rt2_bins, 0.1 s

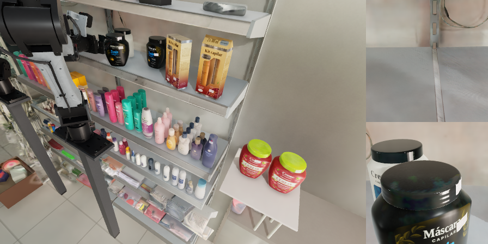R 291 -48 391, 98 19 -4, 19 -98 -1, 97. L 256 320 427, 98 0 -18, 0 -100 0, 98. Camera -242 -742 600, 71 36 -60, 50 -86 8

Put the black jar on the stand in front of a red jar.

0 140 132 127 129 124 123 0 128 128 128 128 128 128 0
